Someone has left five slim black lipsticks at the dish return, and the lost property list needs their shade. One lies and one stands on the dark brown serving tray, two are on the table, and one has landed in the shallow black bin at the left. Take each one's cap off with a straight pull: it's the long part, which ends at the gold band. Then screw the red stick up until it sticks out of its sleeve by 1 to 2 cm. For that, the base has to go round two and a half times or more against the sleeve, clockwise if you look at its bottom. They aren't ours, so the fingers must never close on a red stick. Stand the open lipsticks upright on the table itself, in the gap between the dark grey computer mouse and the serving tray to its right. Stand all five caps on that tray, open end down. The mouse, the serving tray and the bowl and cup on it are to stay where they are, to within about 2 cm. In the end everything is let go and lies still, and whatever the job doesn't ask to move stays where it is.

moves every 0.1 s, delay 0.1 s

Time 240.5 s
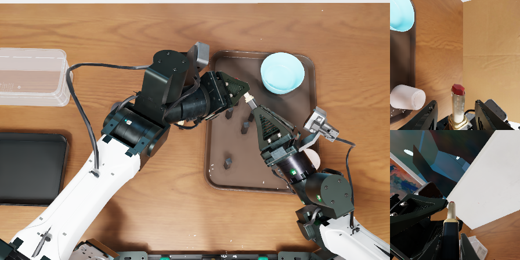C570 R527656314444471577551562560014 L524655323586535537539408496030

R498499499550528432490
R498499499551528432490
R498499499551528432490
R498499499550528432490
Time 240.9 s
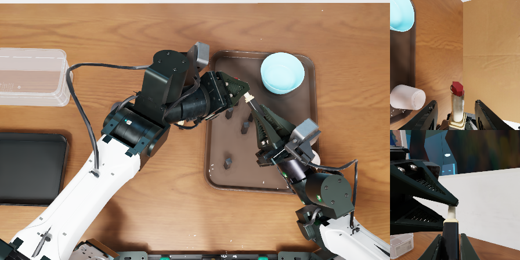C570 R527657314444471578583487555014 L524655323586535537539408496030

R498500499550528432490
R498500499550528432490
R498500499550528432490
R498500499549528433490
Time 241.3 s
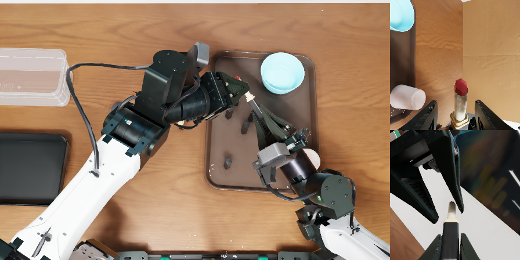C570 R527659315445470578560421513014 L524655323586535537539408496030

R498500499549528433490
R498500499549528433490
R498500499536520451490
R499500499523512469490
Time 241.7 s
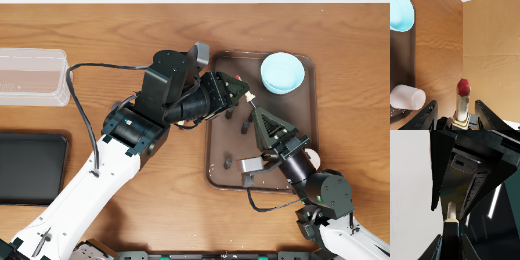C570 R528659316445470578501406465014 L524655323586535537539408496030

R498500499512506484490
R498500499506503491490
R499500500504502495490
R499499499503501497490
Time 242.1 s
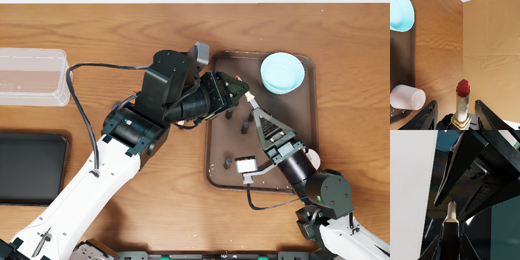C570 R529659316444470578488411457014 L524655323586535537539408496030

hold
hold
hold
hold
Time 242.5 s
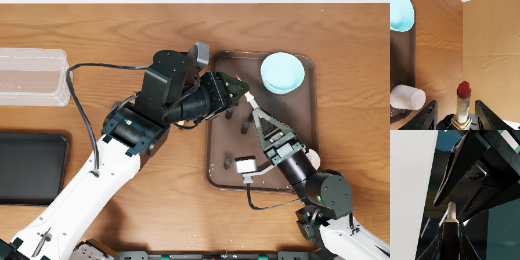C570 R528658316444470577486412455014 L524655323586535537539408496030

hold
R500501501498499502490 L500500500500500500476
R500501501497499503490 L500500500500500500476
R500501501484491521490 L500500500500500500490
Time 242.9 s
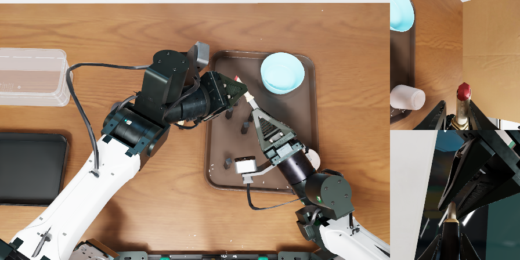C570 R528659316443470577487411456014 L524655323586535537539408496009

R501499500472484538490
R501499500462479552490
R501499501457476559490
R501499501454474562490
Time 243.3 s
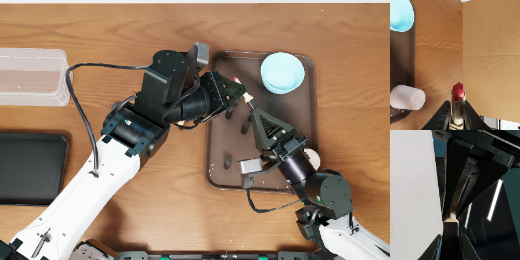C570 R527659315443470577528405484014 L523655323586535537539408496009

R501500501453473564490
R501500501452473564490
R501500501452473564490
R501500501452473565490
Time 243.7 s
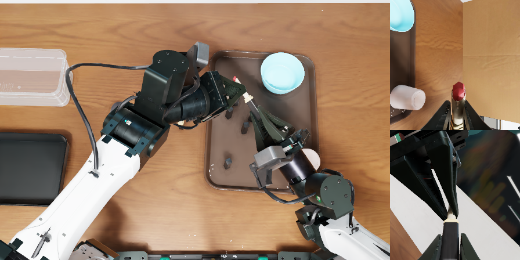C570 R526658314444470577578451538014 L523655323586535537539408496009

R501500501451472565490
R501500501451472565490
R501500500452472565490
R500500500452472565490
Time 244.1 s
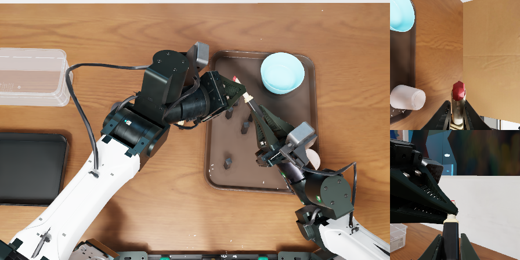C570 R526656314444470577573526563014 L523655323586535537539408496009

R500500500452472564490
R500500500452472564490
R500500500453472564490
R500500499464478550490
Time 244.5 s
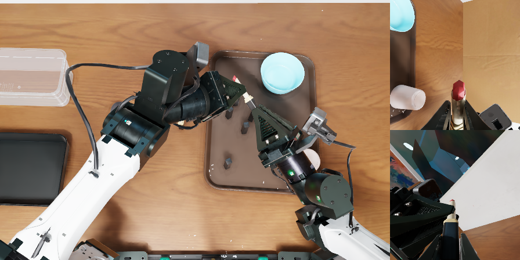C570 R527655314444470577523584549014 L523655323586535537539408496009

R499500499474484535490
R499500499498498502490 L501500500500500500522
R499499499518509476490 L501500499500500500522
R500499499533518456490 L500500500500500500513
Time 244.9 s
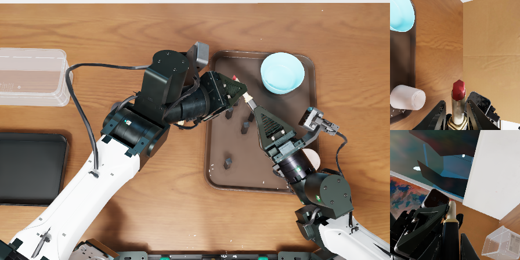C570 R528655314444470577512589543014 L523655323586535537539408496030

R499499499541522445490
R499500499544525439490
R499501500546526436490
R500500500547527435490
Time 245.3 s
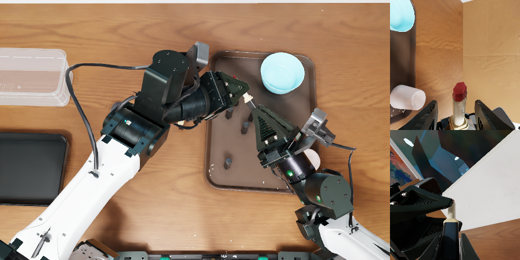C570 R526656314444470577568537564014 L523655323586535537539408496030

R500500500548527435490
R500500500548527435490
R500500500548527435490
R501500500548528435490
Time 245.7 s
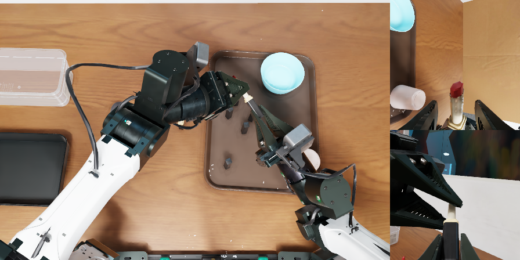C570 R526658314444471577582470549014 L523655323586535537539408496030

R501499500548528435490
R501499500548528435490
R501499500548528435490
R501499500548528435490
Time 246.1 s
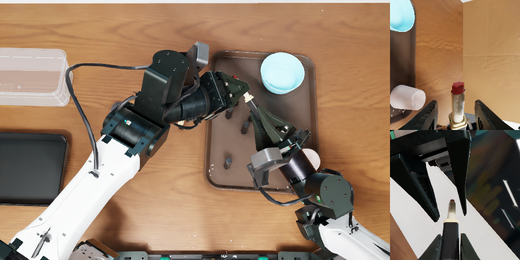C570 R527659315444470577550413503014 L523655323586535537539408496030

R501499500547528436490
R501499500536521451490 L500500500500500500488
R501499500525515465490 L500500500500500500488
R500499500501501498490 L500500500500500500482
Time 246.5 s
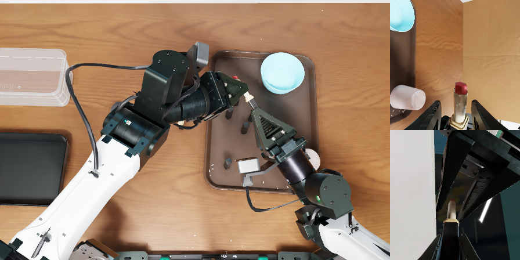C570 R528659316444470577497408462014 L523655323586535537539408496019

R501498500482490525490 L500500500500500500488
R501497499468481545490
R501498499459477556490
R501498500455474561490
